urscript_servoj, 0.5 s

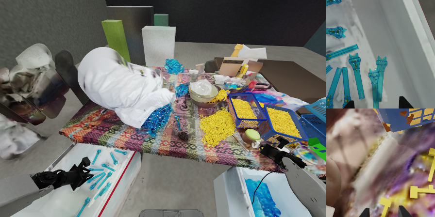R joints 25 -37 -18 102 -71 -33 -28, 466 -581 28, 67 -25 -70, -52 -83 -19, 22. L joints 30 96 -83 -109 56 8 12, 326 481 1, 35 -31 -88, -66 -75 0, 35. Torso joints -371. Base. Camera 161 59 715, 69 0 -72, 0 -100 0
servoj([0.4319, -0.6401, -0.3138, 1.7884, -1.2323, -0.5682, -0.4973]) # right
rq_move(192) # right
servoj([0.5164, 1.6768, -1.4507, -1.9006, 0.9712, 0.1433, 0.2162]) # left
rq_move(157) # left
set_torso([-0.371])
set_base([0.000, 0.000, 0.0000])

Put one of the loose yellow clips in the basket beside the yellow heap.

servoj([0.4045, -0.6479, -0.2941, 1.7515, -1.2295, -0.5607, -0.4828]) # right
rq_move(194) # right
rq_move(154) # left
set_base([0.000, 0.000, 0.0001])
